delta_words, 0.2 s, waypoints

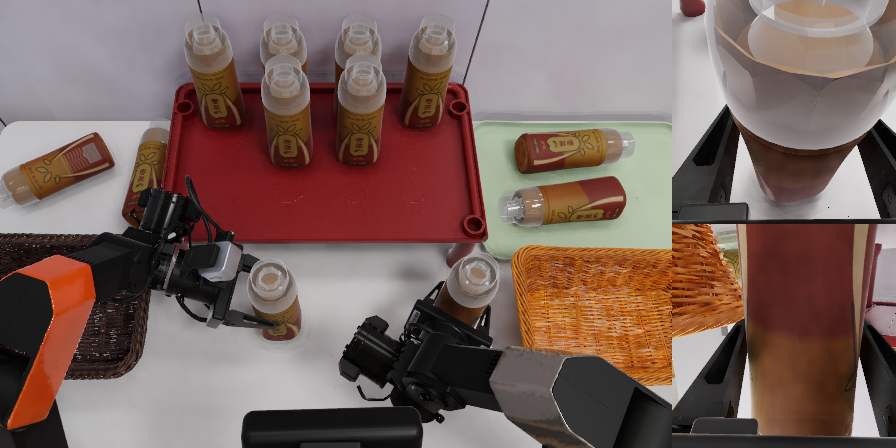R 182 774 286, 44 42 79, -87 -1 50, 64. L -72 764 278, 93 34 -16, -17 0 -99, 63. Camera 862, 1 89 46, 100 -1 0

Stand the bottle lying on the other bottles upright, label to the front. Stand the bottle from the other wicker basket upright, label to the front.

R right 1 down 11 near 2 tipnear 1 close 10 L left 2 down 11 tipnear 1 close 9
